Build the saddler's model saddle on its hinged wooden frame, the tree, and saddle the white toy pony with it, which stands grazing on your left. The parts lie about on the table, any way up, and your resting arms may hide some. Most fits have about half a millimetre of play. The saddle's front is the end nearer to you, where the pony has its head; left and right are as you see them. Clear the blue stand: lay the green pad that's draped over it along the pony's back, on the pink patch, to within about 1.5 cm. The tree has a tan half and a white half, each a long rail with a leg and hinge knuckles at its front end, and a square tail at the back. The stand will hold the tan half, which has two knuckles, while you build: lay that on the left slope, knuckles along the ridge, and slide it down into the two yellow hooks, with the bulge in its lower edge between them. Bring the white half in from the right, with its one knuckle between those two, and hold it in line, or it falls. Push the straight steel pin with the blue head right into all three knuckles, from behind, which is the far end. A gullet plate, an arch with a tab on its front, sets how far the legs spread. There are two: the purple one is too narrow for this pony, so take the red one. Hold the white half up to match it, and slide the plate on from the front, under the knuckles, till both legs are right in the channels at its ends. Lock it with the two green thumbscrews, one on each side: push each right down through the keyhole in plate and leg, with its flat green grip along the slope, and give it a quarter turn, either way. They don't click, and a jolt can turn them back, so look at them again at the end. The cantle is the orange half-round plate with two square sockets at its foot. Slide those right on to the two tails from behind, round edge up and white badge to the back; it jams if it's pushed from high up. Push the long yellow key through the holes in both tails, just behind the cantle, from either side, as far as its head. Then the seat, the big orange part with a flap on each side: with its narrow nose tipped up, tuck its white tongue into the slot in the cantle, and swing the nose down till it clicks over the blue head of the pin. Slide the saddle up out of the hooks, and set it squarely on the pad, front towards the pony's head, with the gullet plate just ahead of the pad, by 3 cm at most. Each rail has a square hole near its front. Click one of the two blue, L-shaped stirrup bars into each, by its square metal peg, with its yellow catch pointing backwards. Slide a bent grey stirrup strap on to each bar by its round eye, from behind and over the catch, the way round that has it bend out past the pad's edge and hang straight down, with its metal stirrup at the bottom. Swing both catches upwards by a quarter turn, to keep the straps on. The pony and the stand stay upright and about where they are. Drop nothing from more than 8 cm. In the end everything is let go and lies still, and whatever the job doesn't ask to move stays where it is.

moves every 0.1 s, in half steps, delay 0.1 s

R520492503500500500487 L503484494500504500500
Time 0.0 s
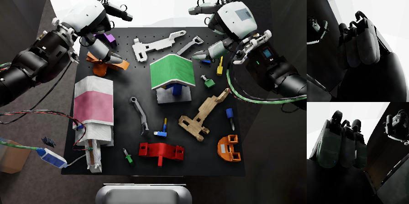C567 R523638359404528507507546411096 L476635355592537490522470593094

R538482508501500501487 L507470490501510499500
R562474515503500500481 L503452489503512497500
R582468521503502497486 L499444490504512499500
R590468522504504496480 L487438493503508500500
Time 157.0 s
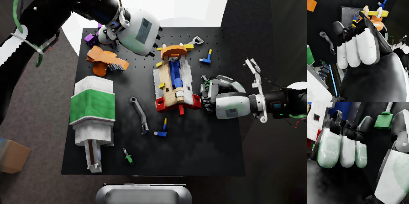C567 R537670337472575560591501542035 L476636350457590492590542492065

R496510504500500500494
R496506501
R497504500499500501479
R500502500500500500480
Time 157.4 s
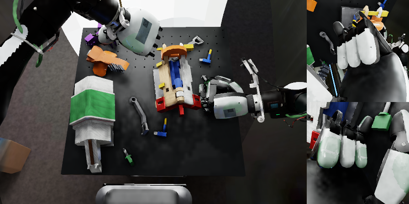C567 R536671338472575560591501542030 L476636350457590492590542492065

R500502500500500500487
R500500500500500500491
R500500500500500500491
R500502500500500500491
R500496500
R501492501
R501480501
R501470501
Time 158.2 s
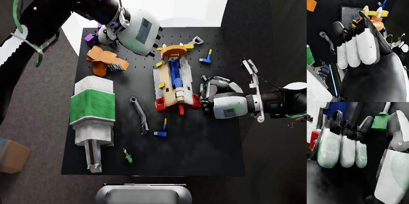C567 R536671338472575560591501541024 L476636350457590492590542492065

R503458503
R504452504
R507464504
R507480504
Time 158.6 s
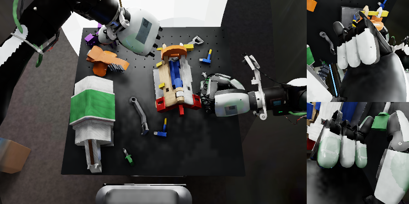C567 R536665337471575559591502542024 L476636350457590492590542492065

R506492503
hold
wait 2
R500486500 L515500480496504501500
R500474500 L528502462491508503500
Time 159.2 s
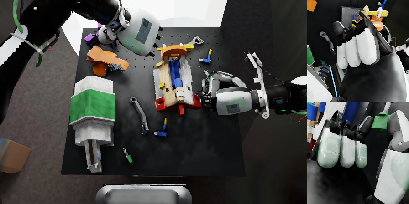C567 R536664338472575560591501541024 L476636350457590491590542492065

R506468500493508501490 L544502441487514504500
R513468499486516503490 L557500429484518504500
R519466490477524502490 L560502423484522504500
R523462484470532501490 L558504425483522505500
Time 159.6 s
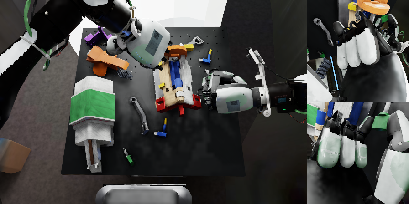C567 R537660336475580554593505535024 L483637340454588487588544481065

R524460482466538502490 L549502433486518505500
R526460486465542506490 L544502441489516505500
R523470498467546506490 L536502454490514504500
R521480508467550506490 L530502462491510503500
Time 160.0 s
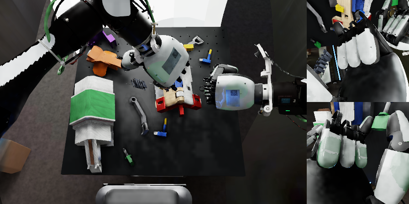C567 R539656333484592536599514507024 L491637328449585484584544468065

R514488512469550508490 L516502479496506501500
R510490513470548509490 L507502490
R503494511469548513490
R497496514470548515490
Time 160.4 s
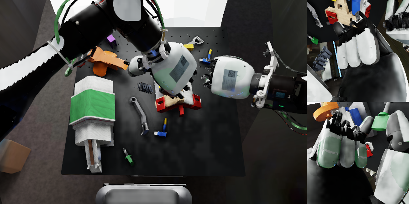C567 R542655334488598516594517469024 L494638324448584483582544464065

R494496511471548516490
R491496508471546516490
R489494503468546519490
R486492503470546521490
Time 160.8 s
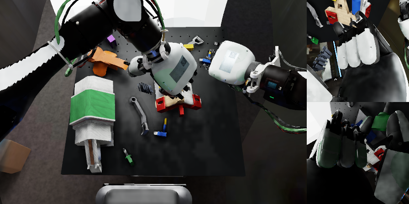C567 R543655335478598499574516435024 L494638324448584483582544464065

R484490501471546519490
R483492497471546519490
R483488497476546518490
R483488494473546518490
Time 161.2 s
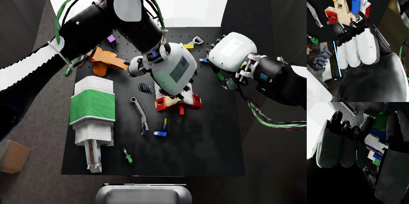C567 R541654334461592489546508411024 L494638324448584483582544463065

R486490491470548518490
R485490487470552521490
R493490490476552512490
R500490489477552508490
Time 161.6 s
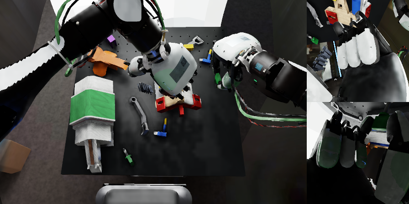C567 R539653332445583488511492401024 L494638324448584483582544463065

R505490487479554507490
R507490485480554505490
R507488482481554507490
R505486482483556508490
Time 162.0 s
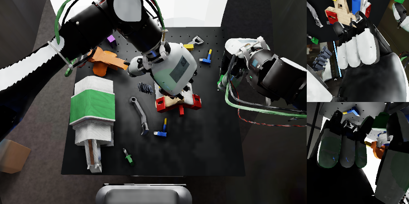C567 R541651329438578499473478406024 L494638324448584483582544464065

R502484482484556510490
R498482480484554512490
R492482480486554517490
R488482481488554520490
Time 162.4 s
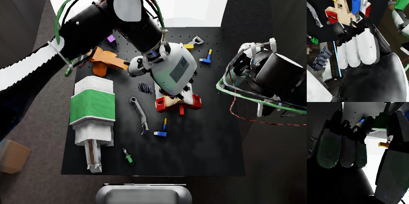C567 R541648325434573517442464427024 L494638324448584483582544464065

R486482483487552521490
R486480483487550521490
R486478486488552522490
R486480486488552522490
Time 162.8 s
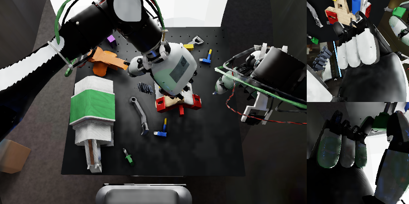C567 R539645322434565538426448457024 L494638324448584483582544464065

R488482484487550521490
R490484484487550518490
R485500490491530508490
R479516492494510503490
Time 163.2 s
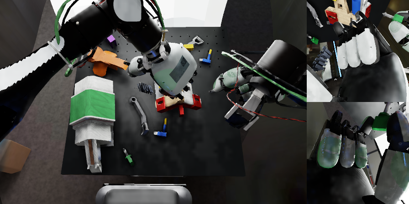C567 R537642320442560556424436489024 L494638324448584483582544464065

R476522495
R479524495
R484518498
R489514500
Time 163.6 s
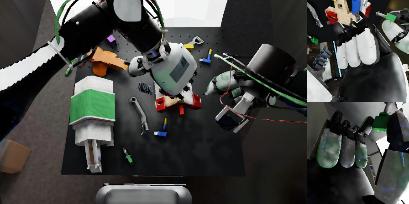C567 R534645319443560556424435492024 L494638324448584483582544464065

R494510500
R497506500
hold
hold
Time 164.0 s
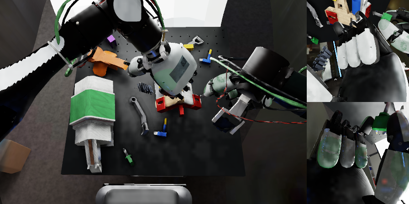C567 R532646319442560556425435492024 L494638324448584483582544464065

hold
R497504497499502499490
R496506496496502498490
R492508494
R490508496496500498490
R492508497
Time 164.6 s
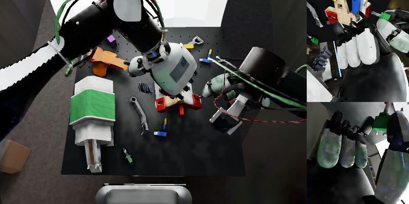C567 R531647318443561555424435493024 L494638324448584483582544464065

R492508500
R493508498504496499490
R494508497508490500490
R496504498499502499490
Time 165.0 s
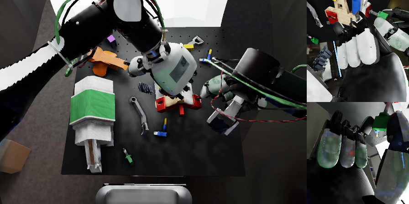C567 R530649318443561555424436492024 L494638324448584483582544464065

R494502500486516500490
R493502498496502501490
R492502500513484502490
R494502500504496502490
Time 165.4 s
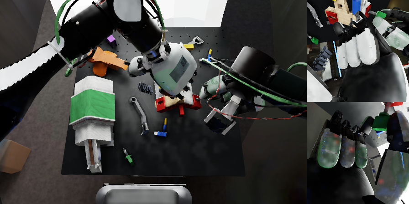C567 R530650318444563554423436495024 L494638324448584483582544464065

R496500501490514501490
R497502500496504498490
R496504498510488499490
R494506500506492500490
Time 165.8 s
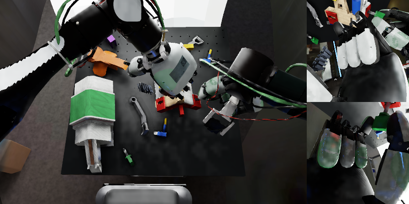C567 R529650318444562555423436495024 L494638324448584483582544464065

R494506500499504501490
R494506500
R491506503
R493504501
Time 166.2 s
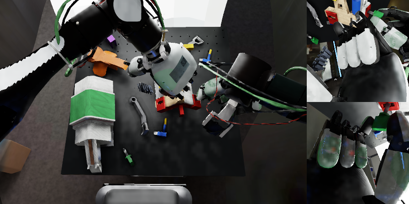C567 R528651318444562555424436494024 L494638324448584483582544464065

R496502501
hold
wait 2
R497502500497504503490
R496506498493510507490
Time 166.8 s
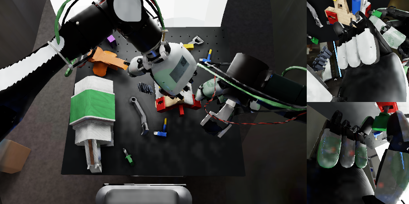C567 R528651318444562555424436495024 L494638324448584483582544464065

R497504500503498506490
R499502499516482502490
R501500501503498500490
R500500500486518500490
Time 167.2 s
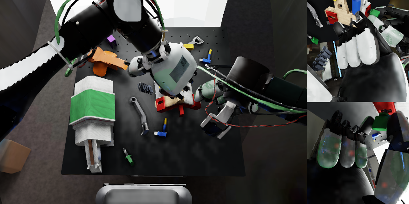C567 R527653318441560555425434492024 L494638324448584483582544464065

R497500503484518498490
R493500501490510498490
R494500500506494500490
R497502500518480502490
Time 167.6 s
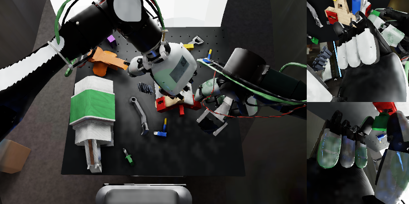C567 R527653318447564555425434503024 L494638324448584483582544464065

R499502501517482503490
R501502501510492502490
R503502500499504499490
R496500501494510500490
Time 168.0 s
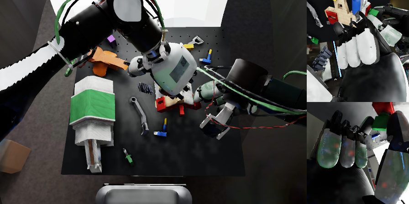C567 R526653318441559555425434492024 L494638324448584483582544464065

R496502501494506500490
R494504503
R496502501
hold
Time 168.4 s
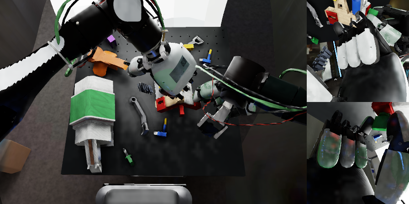C567 R526654318443561555425434496024 L494638324448584483582544464065

hold
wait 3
R500502500510486499490
R501502499518472499490
R503502500527470502490
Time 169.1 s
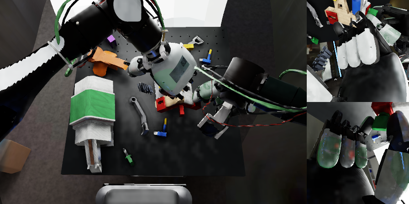C567 R526654318440560554425435489024 L494638324448584483582544464065

R506502500528472503490
R506502500527474502490
R504500499525474503490
R503500500525472503490
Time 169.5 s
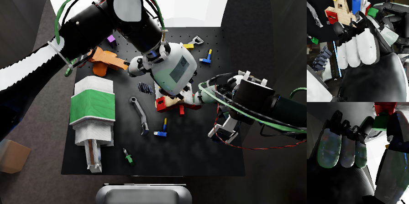C567 R526654318430550551430439463024 L494638324448584483582544464065

R504502499525472503490
R503502497525472503490
R502502496525470503490
R502502496525470503490
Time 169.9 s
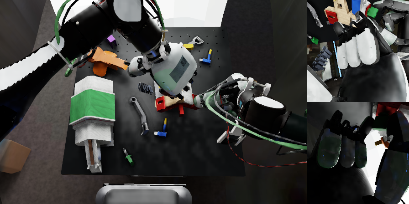C567 R526654318420540544441446440024 L494638324448584483582544464065

R503502494524472502490
R507504496523472500490
R510504499524472499490
R509504497524470499490
